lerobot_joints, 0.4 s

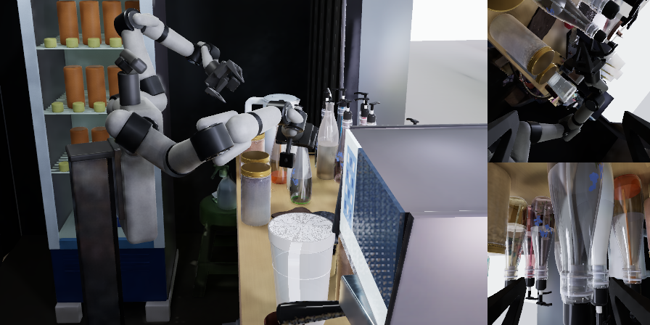R joints 35 120 75 -127 -63 -33 7, 477 -123 216, 58 57 -58, -70 71 1, 71. L joints -10 154 -2 -128 -126 74 18, 362 173 324, 23 -87 -43, 64 -20 75, 90. Camera -304 -1635 767, 34 87 -34, 93 -36 0
{"right_j1.pos": 35.4, "right_j2.pos": 120.3, "right_j3.pos": 74.7, "right_j4.pos": -127.0, "right_j5.pos": -62.7, "right_j6.pos": -33.4, "right_j7.pos": 7.3, "right_grip.pos": 79, "left_j1.pos": -9.8, "left_j2.pos": 153.7, "left_j3.pos": -2.1, "left_j4.pos": -128.0, "left_j5.pos": -125.6, "left_j6.pos": 74.4, "left_j7.pos": 18.5, "left_grip.pos": 100}

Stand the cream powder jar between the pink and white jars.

{"right_j1.pos": 33.3, "right_j2.pos": 117.8, "right_j3.pos": 73.3, "right_j4.pos": -122.4, "right_j5.pos": -62.9, "right_j6.pos": -38.4, "right_j7.pos": 6.7, "right_grip.pos": 100, "left_j1.pos": -9.8, "left_j2.pos": 153.7, "left_j3.pos": -2.1, "left_j4.pos": -128.0, "left_j5.pos": -125.6, "left_j6.pos": 74.4, "left_j7.pos": 18.5, "left_grip.pos": 100}
